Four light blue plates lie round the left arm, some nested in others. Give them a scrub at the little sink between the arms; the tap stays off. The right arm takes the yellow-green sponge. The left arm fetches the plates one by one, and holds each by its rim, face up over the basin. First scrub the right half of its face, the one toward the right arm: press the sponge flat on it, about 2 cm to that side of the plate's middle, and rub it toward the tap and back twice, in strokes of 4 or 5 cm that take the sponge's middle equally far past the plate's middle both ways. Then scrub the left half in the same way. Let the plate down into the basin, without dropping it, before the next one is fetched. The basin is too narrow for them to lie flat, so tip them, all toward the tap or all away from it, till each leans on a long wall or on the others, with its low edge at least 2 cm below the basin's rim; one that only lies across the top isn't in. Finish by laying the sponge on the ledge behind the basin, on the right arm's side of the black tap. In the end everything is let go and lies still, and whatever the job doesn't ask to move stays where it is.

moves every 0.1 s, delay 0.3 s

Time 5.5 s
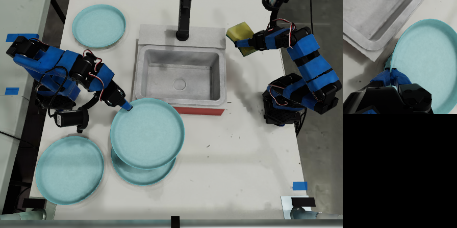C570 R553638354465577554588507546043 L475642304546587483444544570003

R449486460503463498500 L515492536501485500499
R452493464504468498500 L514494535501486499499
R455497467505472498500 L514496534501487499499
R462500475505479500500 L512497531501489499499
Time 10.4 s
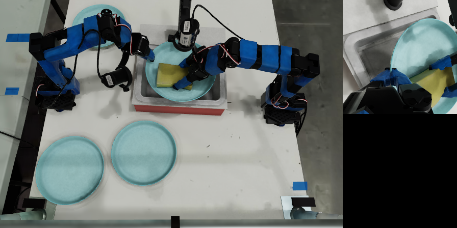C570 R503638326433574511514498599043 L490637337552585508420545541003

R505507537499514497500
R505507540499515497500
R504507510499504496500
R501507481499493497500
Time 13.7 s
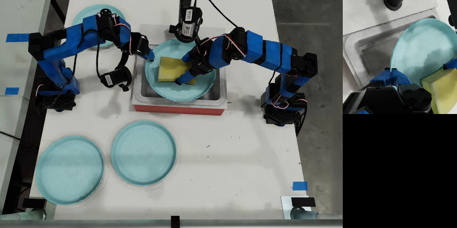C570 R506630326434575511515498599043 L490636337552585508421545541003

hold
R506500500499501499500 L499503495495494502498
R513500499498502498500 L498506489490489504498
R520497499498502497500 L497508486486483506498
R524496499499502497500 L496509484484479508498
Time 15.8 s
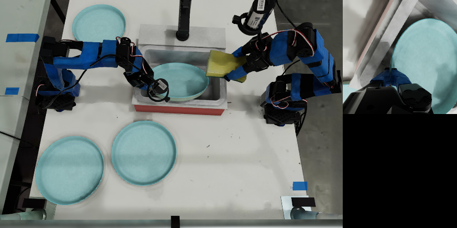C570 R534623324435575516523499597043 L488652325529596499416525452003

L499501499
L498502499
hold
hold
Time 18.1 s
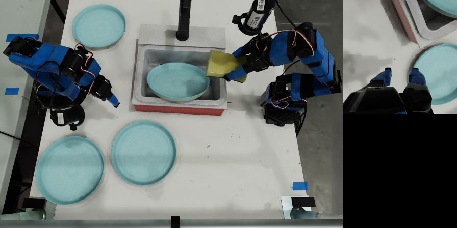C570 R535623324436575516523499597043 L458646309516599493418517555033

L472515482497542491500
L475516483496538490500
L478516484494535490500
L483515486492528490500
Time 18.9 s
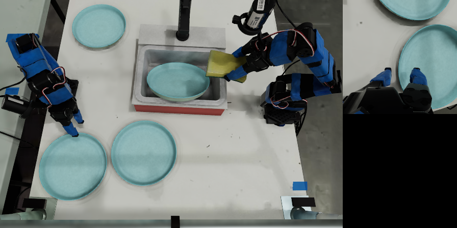C570 R535623324436575516523499597043 L436659294520591464518532593034

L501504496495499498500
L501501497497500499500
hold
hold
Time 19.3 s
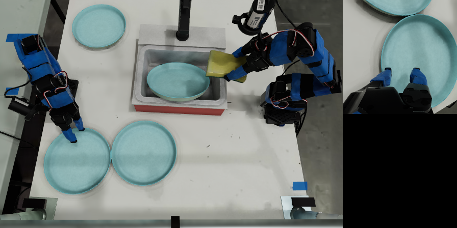C570 R535623324436575516523499597043 L436663292524586454523541588034

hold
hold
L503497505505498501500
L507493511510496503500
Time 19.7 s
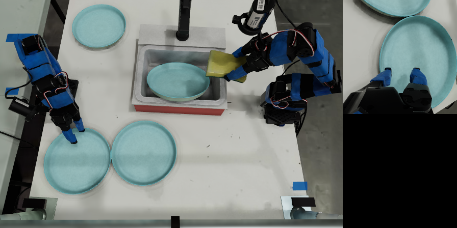C570 R535623324436575516523499597043 L436663291524585453523542588034

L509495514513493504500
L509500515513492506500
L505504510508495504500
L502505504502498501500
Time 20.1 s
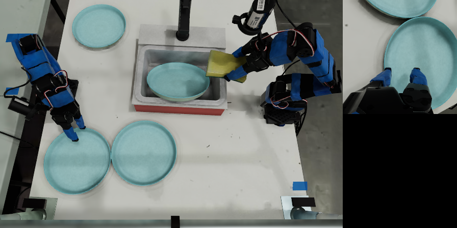C570 R535623324436575516523499597043 L437662294524589460520536591034

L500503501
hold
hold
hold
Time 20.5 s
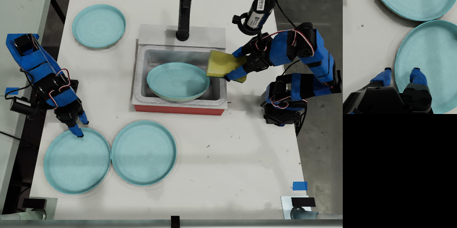C570 R535623324436575516523499597043 L439663297522593470513528595034

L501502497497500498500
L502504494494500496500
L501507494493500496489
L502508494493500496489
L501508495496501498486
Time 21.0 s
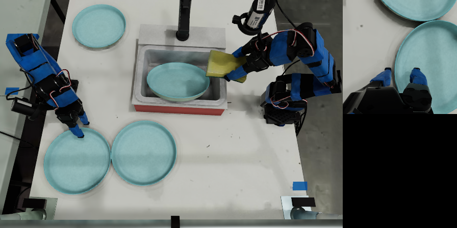C570 R535623324436575516523499597043 L439664296523592468514530594034

L500508496499501500492
L500506498500500501494
L499504499500500501500
L499502499500500500483
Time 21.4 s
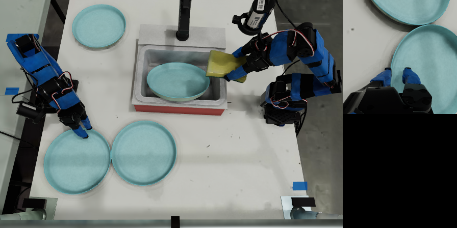C570 R535623324436575516523499597043 L440666293528587459516538591019

L499501500500500500483
L499501500500500500492
hold
hold
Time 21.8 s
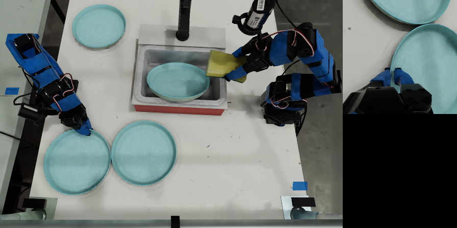C570 R535623324436575516523499597043 L440667293528587459516538591006

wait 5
L501495499499500499499
L502490497
L501485498
L501481499
L508472501497498496499
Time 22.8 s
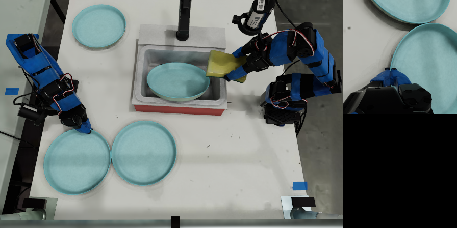C570 R535623324436575516523499597043 L440667293527587459516538591002

L515464503495495493499
L521462509496488494499
L524462515498483496499
L528464521500478498499
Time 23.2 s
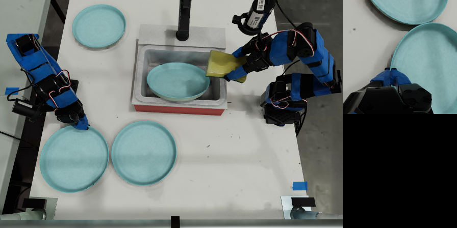C570 R535623324436575516523499597043 L441659294529588461514536592002

L530466525500475499499
R492499499500498500500 L533468529500471499499
R485498498500497500500 L535470532500470500499
R479498498499497499500 L537474534500470500499
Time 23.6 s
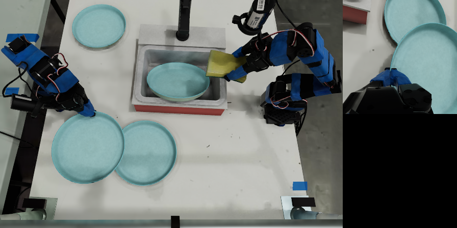C570 R535623324436575516523499597043 L452646302541587472487536592002

R475497498499496499500 L538476535499471499499
R473498498500496498500 L538480536498473499499
R472499498500496499500 L539483537497474498499
R473499497500497500500 L537488536498478497499
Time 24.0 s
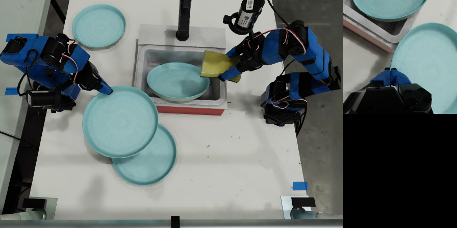C570 R530623324438577514522499598043 L464637313547588488455535582002

R474499497500497501500 L535491535498481496499
R478500498 L532496532499484496499
R481501498500498502500 L529499530499487496499
R489501498 L524502525501492497499
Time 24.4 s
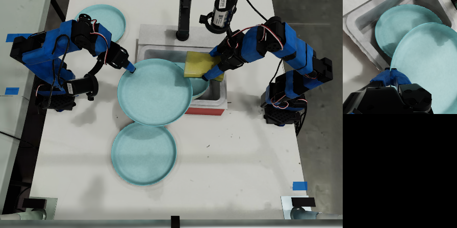C570 R519623324439578511518500598043 L481634329547588502428536559002

R497501497 L520504522502496498499
R499500498 L511501513502499498499
R498500498 L504497506501499497499
R498500498 L502494503501500496499
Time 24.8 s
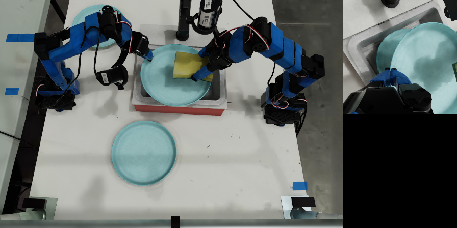C570 R515623324438578511517500599043 L490636337546589507421536550002

R498499498 L502494503501500497499
R498499498 L501494502501500497499
L501494503501500497499
L501495502
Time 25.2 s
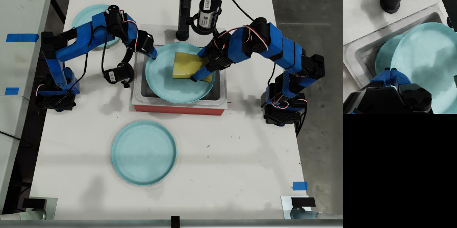C570 R515624324438578511516500599043 L491638339546589508421536550002

L501496501
L500497501
hold
hold
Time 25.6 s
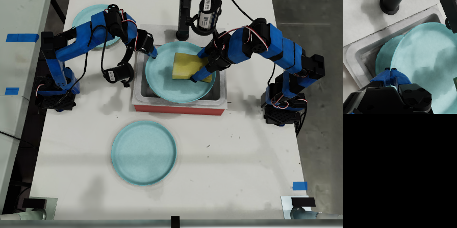C570 R514624324438577510516500599043 L492637339547588509422537550002

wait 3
R498514504500502500500
R495528507499504500500
R499538505499503497500
R502535503500501497500
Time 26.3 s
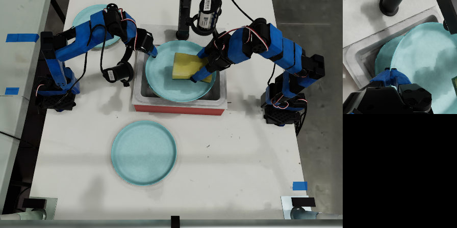C570 R513625324436576510516500599043 L492636339548587509422537550002

R504525502500501497500
R503516502
R502515503
R503512515500506498500
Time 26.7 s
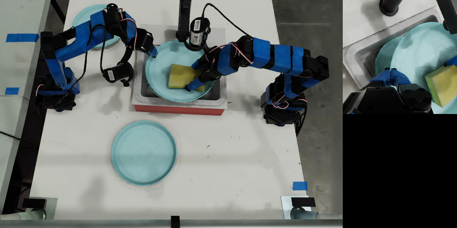C570 R512637324438578510517501599043 L492636339548587509422537550002

R505507526499511498500
R506506535499515497500
R505506536499515497500 L501500498
R502506508499503497500 L501500498
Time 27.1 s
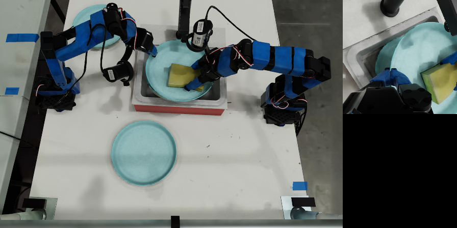C570 R512639328436575515523501597043 L491636341547587510421537549002

R500506479499491497500
R500506480499492497500
R501505477500490497500
R501505471500488497500 L500500502
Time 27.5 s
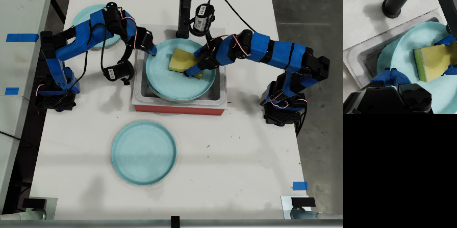C570 R513639335438576520532501595043 L491636340547588509422537550002

R502504493500497498500
R505505522499509497500
R505505522499510497500
R504504524500510498500
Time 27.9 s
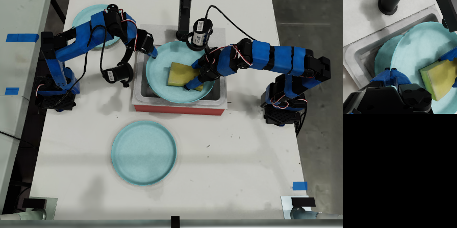C570 R512639326436576512519501598043 L492637339547588509422537551002

R503504530500512498500
R502505509499504498500
R500505480499492497500
R500505479500491498500
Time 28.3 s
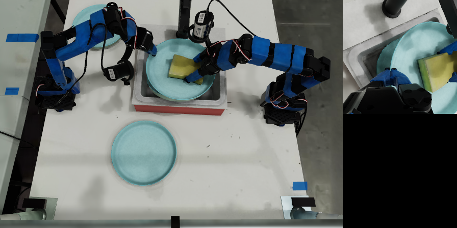C570 R513639335438576521533501595043 L491637341547588510421537549002

R500504476500490498500
R501504471500488498500 L499500502
R494499481500492498500
R489495499500498497500
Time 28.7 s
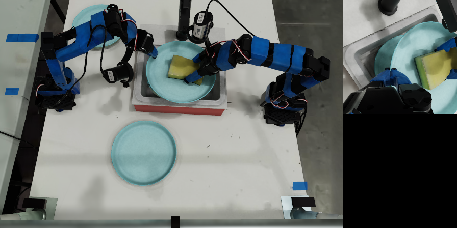C570 R513640330437576516526501597043 L492636339548588509422537551002

R479498503
R473502500500499498500
R483509499
R494513499
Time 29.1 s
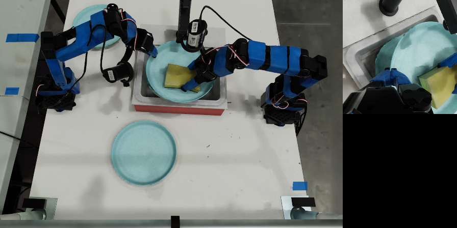C570 R508638325436576511518501598043 L492636339548587509422537551002

R501510514500505498500
R503508528500510497500
R505507536500513497500
R505508539499514497500
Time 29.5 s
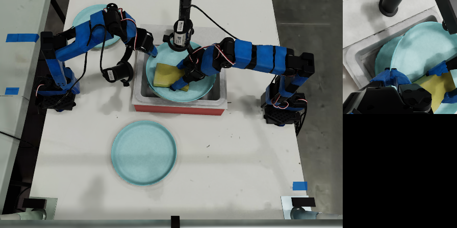C570 R502639325435575511517501599043 L492636339548587509422537551002

R503507510499504497500 L501500498
R500507481500493497500 L501500498
R500507480500492497500
R501506475500491497500
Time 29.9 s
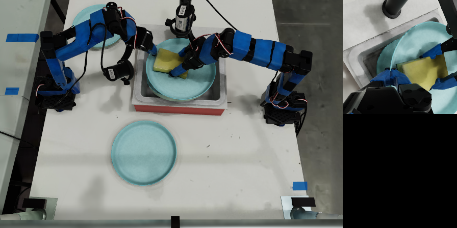C570 R503639336437575519530501595043 L491636341547587510421537549002

R501506470500489497500 L500499502
R502505491500497497500 L500499502
R504506520499508497500
R504506522499508497500
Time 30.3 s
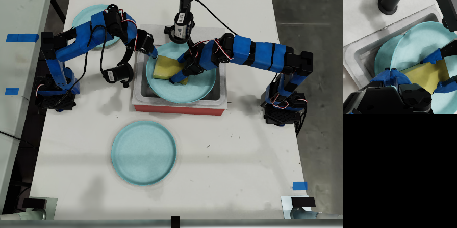C570 R502639329435575513521501598043 L492637339547588509422537551002

R504506527500509497500
R504506532500511497500 L500500498
R503506510499504497500 L500500498
R500506480499493497500
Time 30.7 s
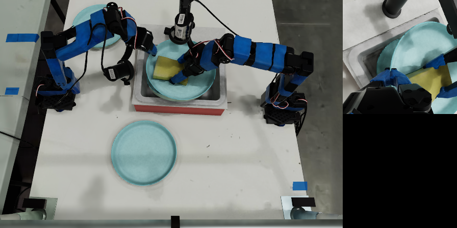C570 R503639331436575515524501597043 L491637341547588510421537549002

R500506479500492497500
R500505475500491498500
R501505470500489497500 L500500502
R502506476500491497500 L500500502
